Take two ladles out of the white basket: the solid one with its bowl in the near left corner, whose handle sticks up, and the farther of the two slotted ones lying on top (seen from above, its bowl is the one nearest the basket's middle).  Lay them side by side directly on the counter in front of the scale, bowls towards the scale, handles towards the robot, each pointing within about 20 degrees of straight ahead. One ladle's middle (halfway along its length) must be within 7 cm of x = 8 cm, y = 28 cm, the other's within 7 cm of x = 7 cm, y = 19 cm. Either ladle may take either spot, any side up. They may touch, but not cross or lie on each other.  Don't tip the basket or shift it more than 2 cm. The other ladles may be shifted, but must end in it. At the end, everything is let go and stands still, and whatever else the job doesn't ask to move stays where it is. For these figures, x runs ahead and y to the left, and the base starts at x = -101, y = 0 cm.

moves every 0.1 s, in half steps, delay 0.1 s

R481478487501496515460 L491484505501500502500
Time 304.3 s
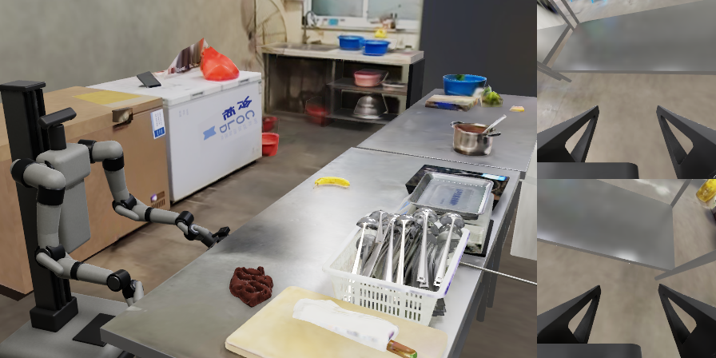C521 R419796641566566465470480407089e312741687 L467790773576563487467520408089e351740802

R462458479504490530460 L482470508502500506500
R460436467502486533463 L478462511502500508500
R462434466500486534483 L475466514501500508500
R454444469501486535500 L473468515501500508500
R453446473503486537500 L473468515502500508500
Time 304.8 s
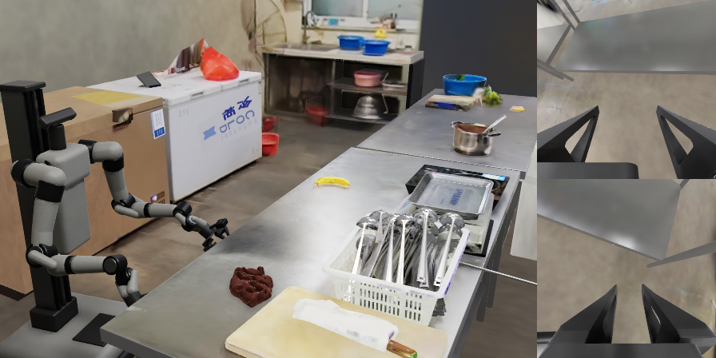C521 R409784634549582471483476404037e310733675 L463780775574566488467520408089e349740805

R455444471503488537500 L473468513503500510500
R457440465501488535500 L472468511501502510500
R455440466501486535500 L475466512501502508500
R450442464502488537500 L475466512502500508500e494502506
R449444458500490534500 L473470509502500508500e497502503
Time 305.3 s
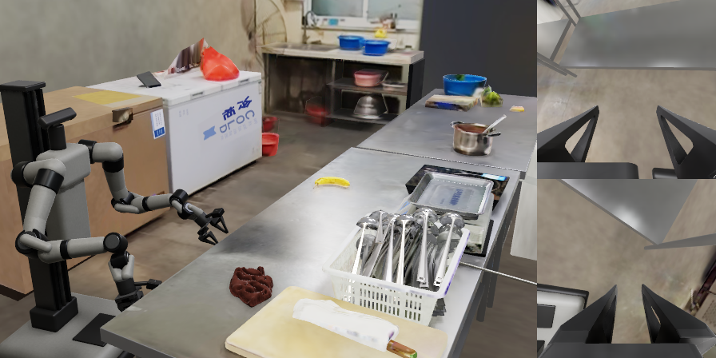C521 R397768627520596479505477403037e313710656 L457769779570571489466520408089e348739809

R455440458501492529500 L478470509501500508500
R467460469500496521500 L483482507500502506500
R469458470499496517500 L485480505500502506500
R462456474500492521500e508400491 L478474505501502508500
R468462473499494517500e507414496 L485476505
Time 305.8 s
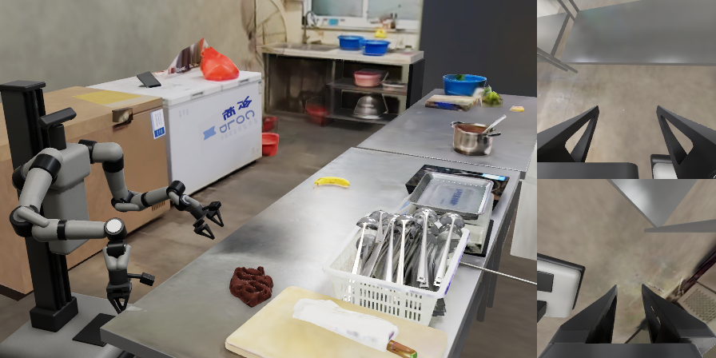C521 R388758622501598482518482403037e315687649 L452762781566574491465519408089e348739811

R477440461497496511500 L487474504501500504500
R474440466501492515500 L481476506500500506500
R472454471500494513500 L485476505
R474450466497494509500 L487474504501502504500
R469446470497492511500 L480476504501502508500e513488515
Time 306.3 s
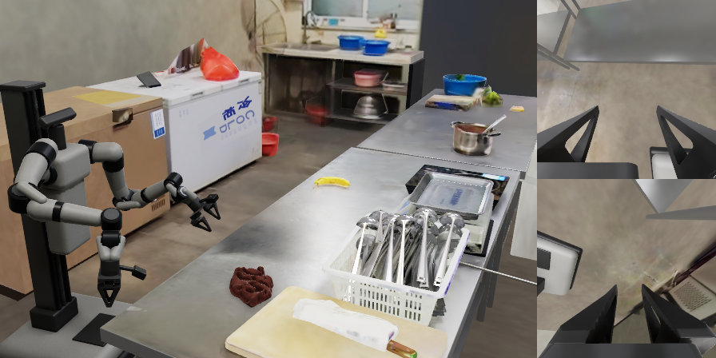C521 R383745616493598482524484404037e315670649 L449756783565576492466519408089e349738812

R469452470499494511500 L487474504500502506500
R474446466498494507500 L489470510
R471444467498492507500 L483472507502500506500
R471450469498494507500 L483474506502502506500
R470446466497496503500 L488474514506500504500
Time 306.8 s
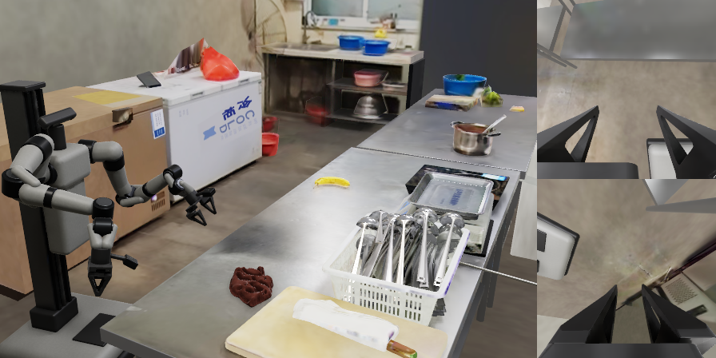C521 R376730609487597480533485407037e310657651 L445748783562578491464518408089e351734816

R469446468497494503500 L483478514504500507500
R467444471497494505500 L482474510502500508500
R472436473499492503500 L482470510502500508500
R475432474500490500500 L480468511502500508500
R471434474499492498500 L480470511502500508500
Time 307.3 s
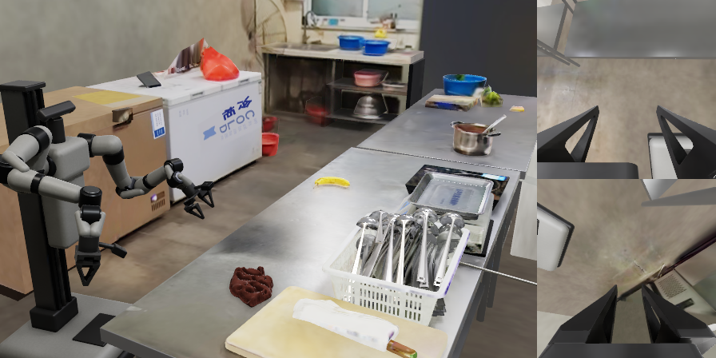C521 R370717602488597478539484409037e304645651 L442742785559580492463518409089e350725819

R472432473499494496500 L482468510502500508500
R475430474499494496500 L482468510502500506500
R477430474499494496500 L480466511502500506500
R479428473498492492500 L480468509502502508500
R481426473498492488500 L479468507501502508500
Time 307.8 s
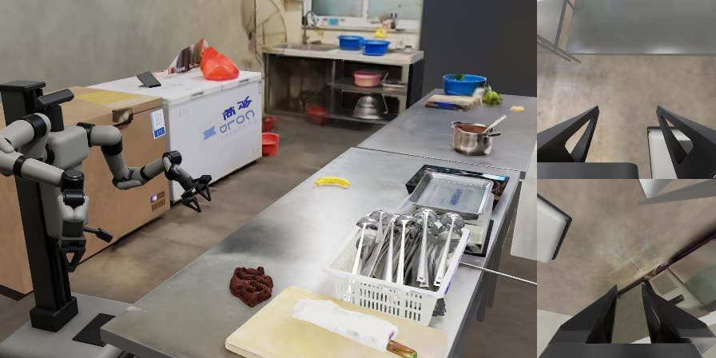C521 R364702596493597476544482412037e297631651 L439736787556583493463518409089e347715820

R478426471499494490500 L482466508502500506500
R481454481498498494500 L485478507
R485456486500496494500 L485478505502502506500
R486448483501492491500 L483476507502502506500
R481430475499492490500 L482470510502500508500
